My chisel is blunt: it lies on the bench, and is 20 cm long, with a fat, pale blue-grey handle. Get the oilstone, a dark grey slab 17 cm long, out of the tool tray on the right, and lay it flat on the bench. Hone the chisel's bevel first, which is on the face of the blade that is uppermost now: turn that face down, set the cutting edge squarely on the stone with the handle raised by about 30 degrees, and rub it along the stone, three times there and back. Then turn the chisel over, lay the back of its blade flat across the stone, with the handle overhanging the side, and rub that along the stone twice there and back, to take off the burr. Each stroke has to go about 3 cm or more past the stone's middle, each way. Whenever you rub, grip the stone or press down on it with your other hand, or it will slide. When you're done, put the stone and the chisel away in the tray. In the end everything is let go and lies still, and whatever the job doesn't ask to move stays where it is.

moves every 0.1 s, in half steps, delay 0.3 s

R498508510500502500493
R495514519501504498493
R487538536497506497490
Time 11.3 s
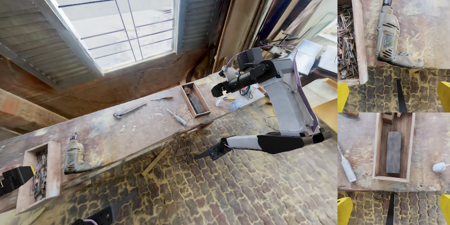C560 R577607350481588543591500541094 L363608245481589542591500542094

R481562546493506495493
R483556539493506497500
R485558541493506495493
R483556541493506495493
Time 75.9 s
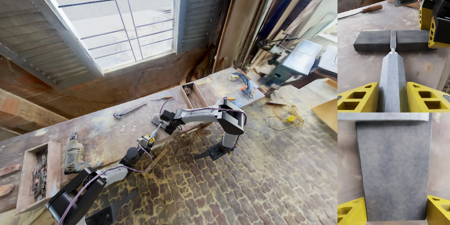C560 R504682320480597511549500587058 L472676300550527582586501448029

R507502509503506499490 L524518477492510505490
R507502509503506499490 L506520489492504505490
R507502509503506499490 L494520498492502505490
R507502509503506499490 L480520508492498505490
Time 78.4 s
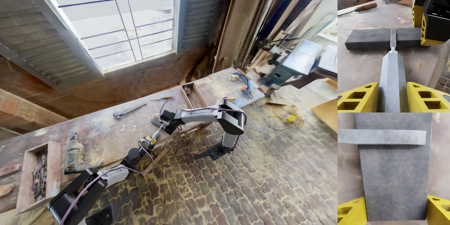C560 R504682320480597511549500587058 L475677298551528581584501446029

R507502509503506499490 L507522488490504505490
R507502509503506499490 L495522496490502505490
R507502509501506498490 L478522507490498505490
R507502509503506499490 L466522517490494505490
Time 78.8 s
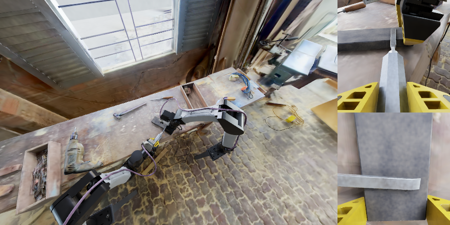C560 R504682320480597511549500587058 L480677294555528579582501443029

R507502509503506499490 L452522525490490505490
R507502509503506499490 L434524535489484507490
R507502509503506499490 L423524542489482507490
R507502509503506499490 L419524540489480507490
R505502508503506499490 L425522536489482507490
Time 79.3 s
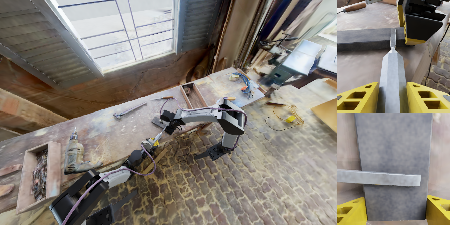C560 R504682320480597511549500587058 L478677296555528579582500443029

R507502509501506498490 L431522530489482507490
R507502509501506498490 L447522521490486505490
R507502509503506499490 L456522516490488505490
R507502509503506499490 L469504514497492501490
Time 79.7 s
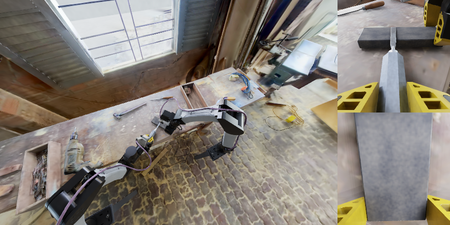C560 R504682320480597511549500587058 L468677302548529583587500450029

R507502509501506498490 L477486515505492498490
R507502509501506498490 L485470518513494494490
R507502509503506499490 L491452518519496490490
R505502508503506499490 L490458515516496491490
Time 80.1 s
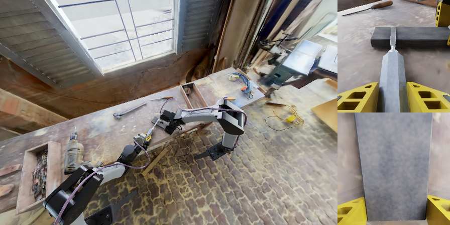C560 R504682320480597511549500587058 L464677304545529584588500453029

R507502509501506498490 L489470513511496493490
R507502509503506499490 L488482510508496496490
R507502509503506499490 L488488510505496498490
R505502508503506499490 L488492508
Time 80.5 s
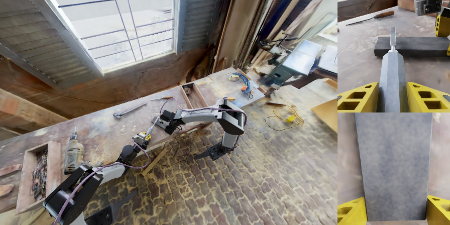C560 R504682320480597511549500587058 L464673305545523586589500454029

R507502509501506498490 L489496507
R507502509501506498490 L492498505
R505502508503506499490 L497500503
R505502508503506499490
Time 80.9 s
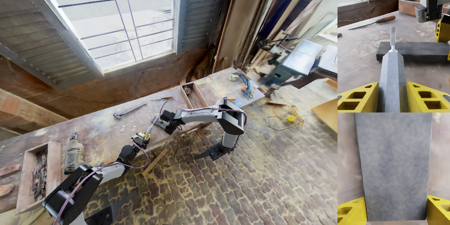C560 R504682320480597511549500587058 L463672306545520587589500454029

R507502509503506499490
R507502509503506499490
R507502509501506498490 L498496493
R507502509501506498490 L496492488
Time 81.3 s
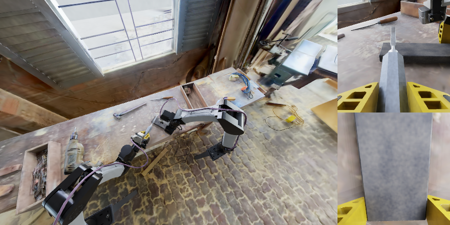C560 R504682320480597511549500587058 L462671307544519588589500455029

R507502509503506499490 L489478472497500501490
R507502509503506499490 L481462459
R494480517506506507490 L476432450
R480456525510506514490 L477412449
R488442526508506512490 L482420457
R497426526508508512490 L484440464
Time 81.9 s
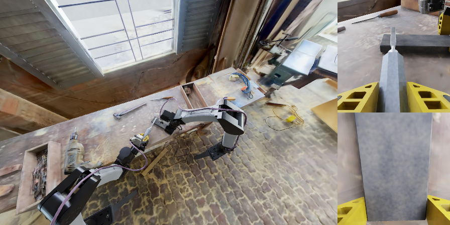C560 R504682320480597511549500587058 L460672302543523587590500455029

R510406536508512512490 L490470475
R519386541508516512490 L494488483
R525376552511522517490 L496496488
R524372560514526520490 L497496490
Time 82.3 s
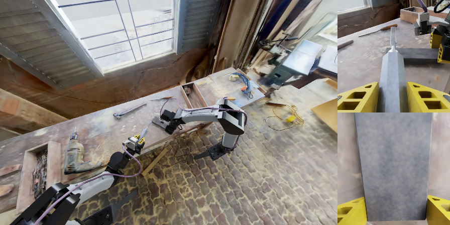C560 R506681320481598511550500587058 L457660296544518588590500455029

R511384557517522523490 L497492490
R517394558518524522490 L498490493
R524402560516526521490 L498492495
R528406557516526519490 L499494497500498500490
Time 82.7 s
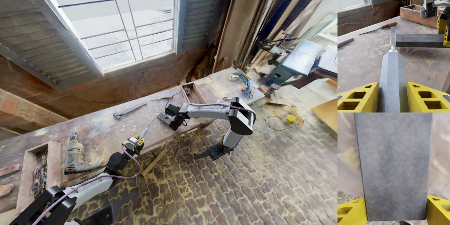C560 R515673325486598511558499582058 L456660295544520588590500455029

R536406563516528519490 L509502503497496501490
R543408563518528520490 L517510511494494504490
R538414559517526517490 L520512514492494504490
R543420561519526518490 L540514524492494504490
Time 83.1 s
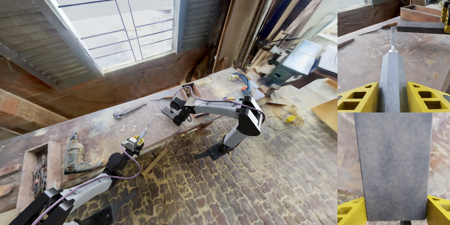C560 R522666331486598514567499575058 L456660295543520588590500456029

R546424566519524518490 L554520527490494503490
R541428562521520518490 L554530527488494504490
R544432565522520517490 L557538525485494505490
R546438566522518517490 L557542530485492505490
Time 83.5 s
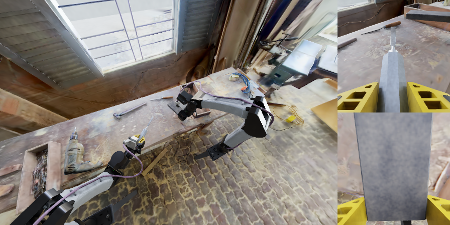C560 R532661338487598516576499565058 L458659298539522589591501459029

R543442563520516514490 L557540530487492506490
R550448561519516513490 L560536529488494504490
R552452560517516511490 L560534527488494504490
R552454556517516511490 L559532526490494505490
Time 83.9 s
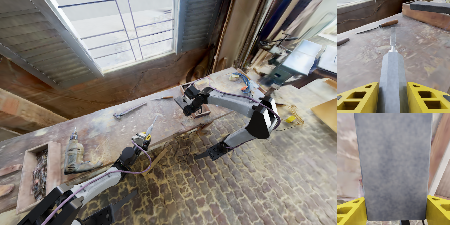C560 R543659346489598519584499555058 L467661302537525589592502461029

R551454553515516510490 L556530523490496503490
R544456548515514510490 L547532517493496502490
R537456544516510508490 L537532514493498502490
R530458541518508509490 L532530512493498502490
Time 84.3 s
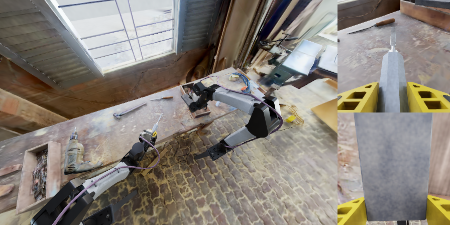C560 R554660352492598519589499545058 L476662307535528589593502463029

R511456534518504509490 L523526507495498502490
R507458533518504509490 L520522503
R505458532516504508490 L519524501
R506460534516504508490 L519524501
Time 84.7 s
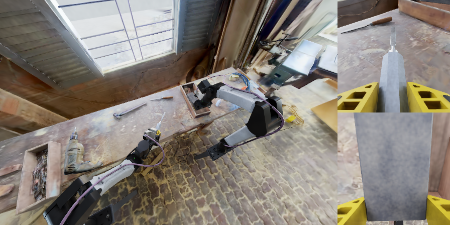C560 R563660355495598518593498537058 L481664310534529589593501464029

R509460533516506508490 L521524501496502499490
R508462535517506506490 L519522501
R506462534517504506490 L520520503
R504464534517504506490 L521518501
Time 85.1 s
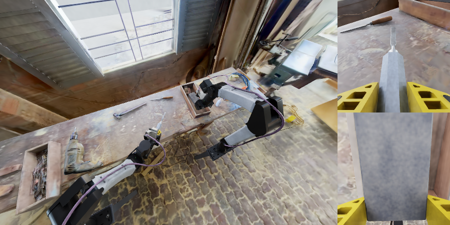C560 R566661356495598517594499535058 L482665310533529590594502465029

R503464533515504506490 L521516501
R496464533517502506490 L519516501
R493464531517500506490 L519516501
R490464533517500506490 L519514501
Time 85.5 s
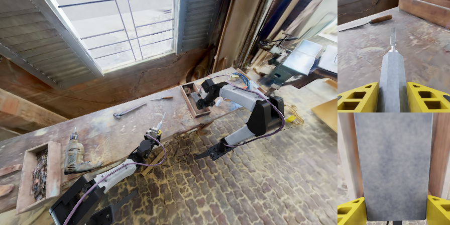C560 R569661356496599516595499532058 L482666310533530590594501465029

R490464533517500506490 L520514499
R490464533517500506490 L516512497
R491464531517500506490 L510508497
R491466529517500506490 L502504501
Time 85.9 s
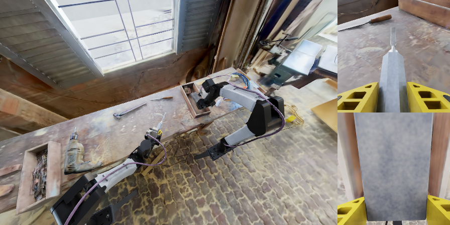C560 R569661356496599516595499532058 L483667311533530589594501465029

R491472524513500505490
R494478517511500504490
R497484509507500503490
R499490504
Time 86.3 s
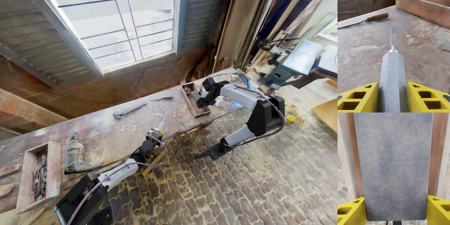C560 R569659359495598519595499532058 L485668310534530589593501464029

R499494502
hold
hold
hold
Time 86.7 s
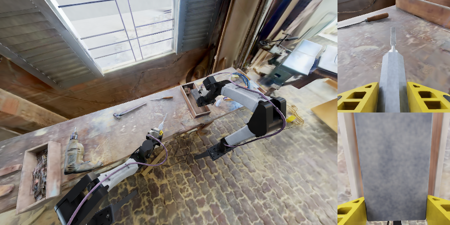C560 R568656360494597523595499532058 L485668310534530589593500464029

hold
R500506500
R500512500
R501528498
R501546496496502499490
R503562493494502498490
R504574489491502497490
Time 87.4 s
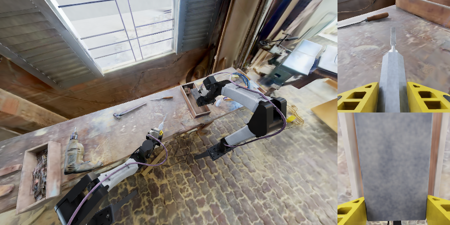C560 R568656361493597524595499532058 L485668310534530589593501464029

R504582489490502498490
R503588491488502498490
R503588491488502498490
R503582491489502496490
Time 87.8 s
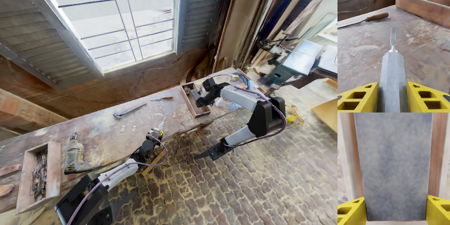C560 R568661361493596526595499532058 L485668310534530589593501464029

R503572491491502497490
R503556491491500497490
R502554488491500497490
R504552484491500497490
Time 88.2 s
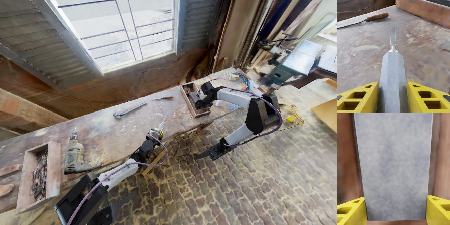C560 R568669361493597524595499531058 L485668310534530589593501464029

R504556482489502496490
R506560479486500497490
R506560479486500497490
R507558477486500497490
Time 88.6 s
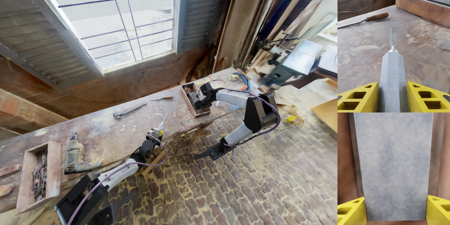C560 R568672363493596525595499531058 L485668310534530589593501464029

R507552477487502495490
R506546479487502495490
R508542478487502495490
R507540477487502495490
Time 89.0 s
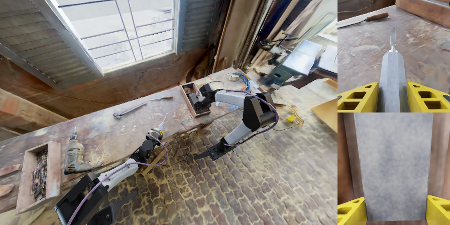C560 R568675363493597525595499531058 L485668310534530589593501464029

R507538475486500497490
R507538475486500497490
R507534477489502496490
R507522481491500497490
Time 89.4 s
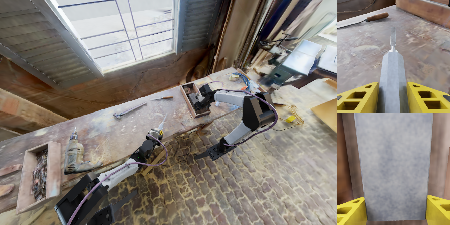C560 R568676363493597525595499531058 L485668310534530589593501464029

R503508491
R503508491
R502506490
R503506491
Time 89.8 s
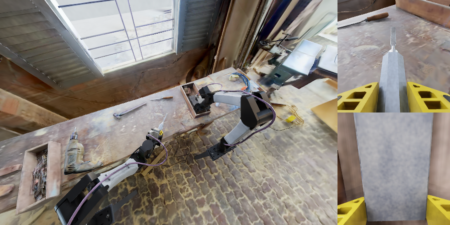C560 R568679361494598521595499531058 L485668310534530589593501464029

R503506493
R503506493
R503506493
R503506493
R503506493
R503506493
R503506493
R503506493
R503506493
R503504493
R503504493
R502502494
R502502494
R502502494
R502502494498500499514
R502502494
R502502494
R501500498500500500495
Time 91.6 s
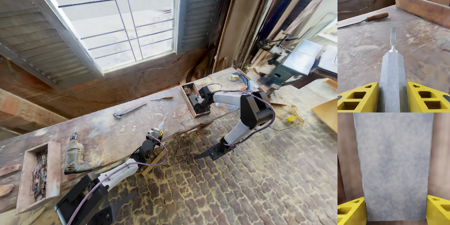C560 R568680361494598521595499531058 L485668310534530589593501464029

R501500498500500500495
R501500498500500500495
R499496502
R498496506
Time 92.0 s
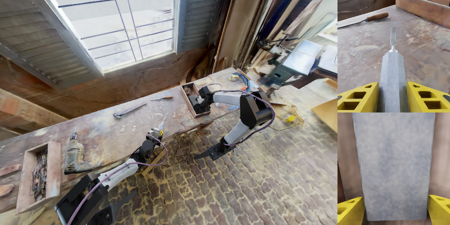C560 R568680360495598520595499531065 L485668310534530589593501464029

R498494506
R499486502
R501480496500500500500
R503456493
R503434493
R501406498507502503500
R498390506509504503500
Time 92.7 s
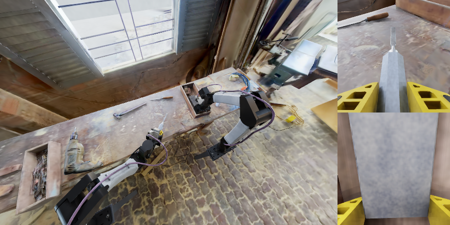C560 R569681359496598517595499531062 L485668310534530589593501464029

R490390503507512503500
R482394497504520501500
R459420483497530501500
R438440472496538500500
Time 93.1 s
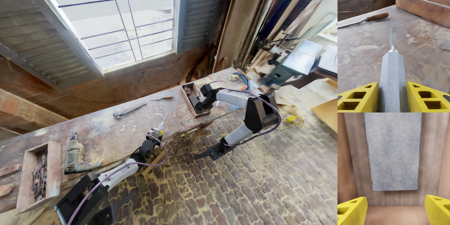C560 R569670358495598518595499531062 L485668310534530589593501464029

R438458471496538499500
R436470472494540498500
R437480474494540498500
R429486473493540497500
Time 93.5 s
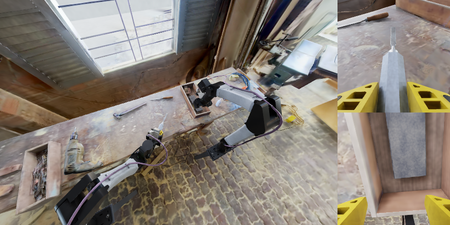C560 R561659356495598518598501521062 L485668310534530589593501464029

R448488480495532496500
R446486484497530497500
R442486483497530497500
R427486477497530497500
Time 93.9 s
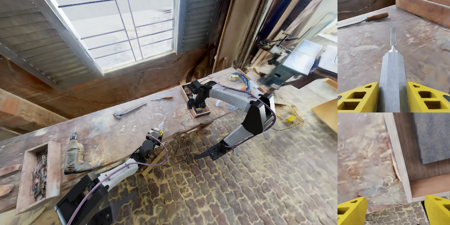C560 R549657350497599514600502507062 L485668310534530589593501464029

R441488480497524497500
R446490480497526497500
R442490478496526499500
R428490475494528498500
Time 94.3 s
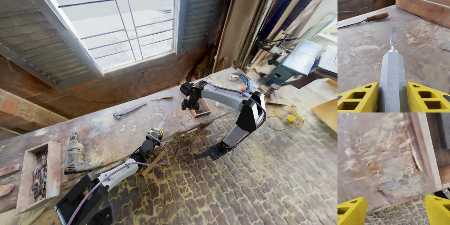C560 R538656346499599510600502497062 L485668310534530589593501464029

R440492478496520499500
R441492474494522498500
R441492469493524497500
R425490466493526497500
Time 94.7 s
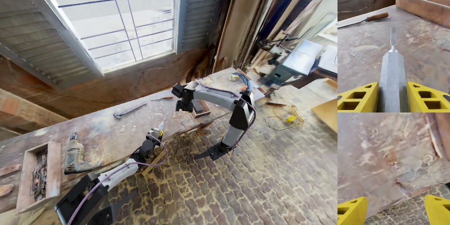C560 R528656342500600508599501487062 L485668310534530589593501464029

R444494468494520498500
R448496468493522497500
R446494467491524497500
R427492466491524497500
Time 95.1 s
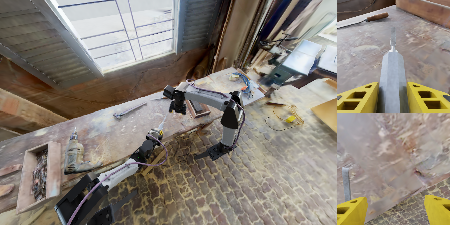C560 R516655338500600506598501479062 L485668310534530589593501464029

R447496470493518495500
R452500463493518495500
R451500465493518495500
R435500467496518499500
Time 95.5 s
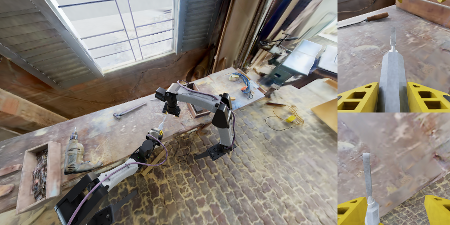C560 R505655334500600503596501471062 L485668310534530589593501464029

R453504472496512499500
R471512464496508494500
R481514465496508494500
R475512469499506497500
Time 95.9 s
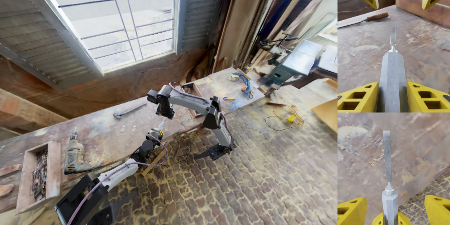C560 R495655330498600501593502465062 L485668310534530589593501464029

R473514469
R481510478
R485510482501502498500
R493510485501500496500
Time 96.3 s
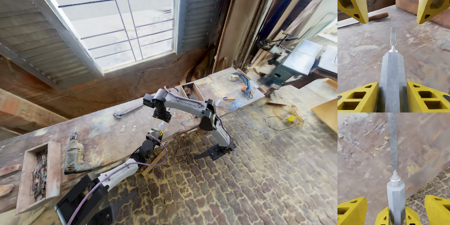C560 R491657325499600499593500462062 L485668310534530589593501464029

R492510482
R492512482
R492516482500498496500
R493518485
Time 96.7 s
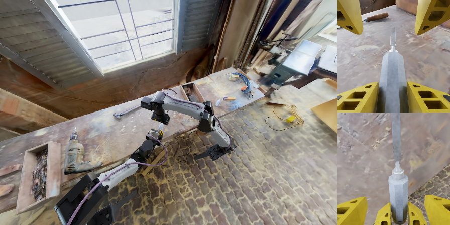C560 R489658322499600499593500463062 L485668310534530589593501464029

R494518487
R495514490
R496510494
R498510495
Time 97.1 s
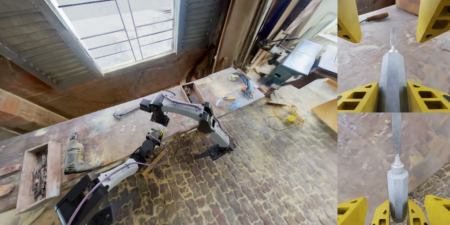C560 R488659319500600499593499464062 L485668310534530589593501464029

R497510497
R497510497
R499510497
R499506497
hold
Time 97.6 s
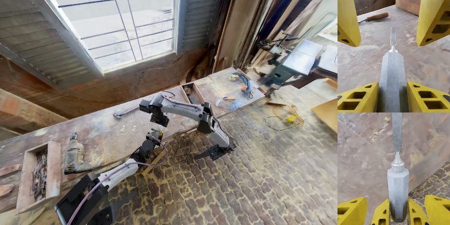C560 R488660319500600499593499464062 L485668310534530589593501464029

hold
hold
hold
hold
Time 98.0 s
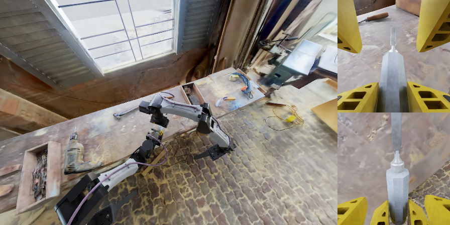C560 R488661318501600498593498464062 L485668310534530589593501464029

hold
R502504501
R504510501
R507522498
R508528496
R503522499
R495508502504498508500
R488494504506498513500
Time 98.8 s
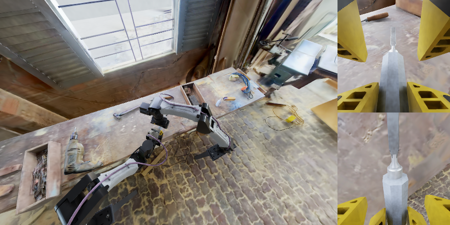C560 R489666318504600497593495464062 L485668310534530589593501464029

R488492504507498511500
R492484504505498510500
R492472505505498510500
R494468504505500508500
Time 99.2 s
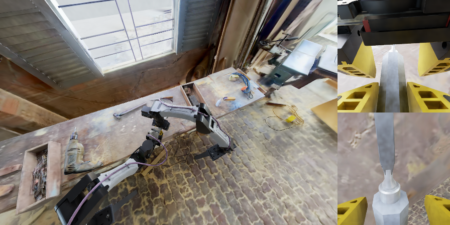C560 R490673317506600497593493464062 L485668310534530589593501464029

R499468504504500508500
R499468504504500508500
R499468504504498508500
R499468504504500506460
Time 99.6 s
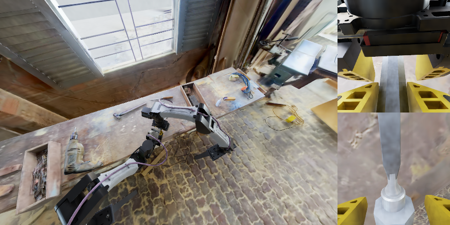C560 R489674317505600497593495464062 L485668310534530589593501464029

R499476504502500505460
R501490503502500501460
R502498501500500500471
R502498501500500500472
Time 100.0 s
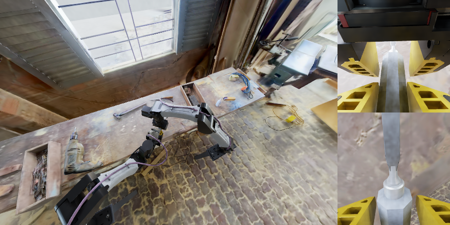C560 R489671317502600499593498464036 L485668310535530589593501464029

R502496501500500500471
L501502498499500502526
L501502498499500502526
L498502499499500502523
hold
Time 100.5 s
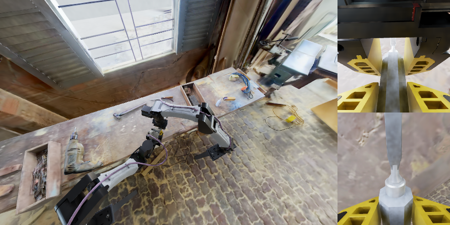C560 R489671318502600499593498464029 L485668310535530589593500463030

hold
hold
L498500493
L494498487
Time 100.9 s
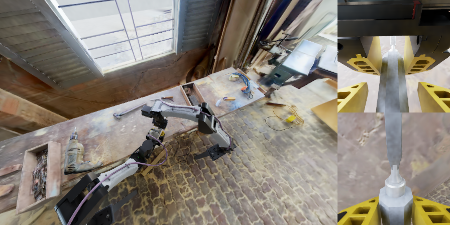C560 R489670318501600499593498464029 L485668310535530589593500463053

R507494503499498497490 L488494470
R515486506498496495490 L479488454
R521468518498492495490 L472466438
R521448529498486499490 L473444430503500497500
R531440550500478504490 L465430434501502496500
R544442559502468505490 L457428439494502498500
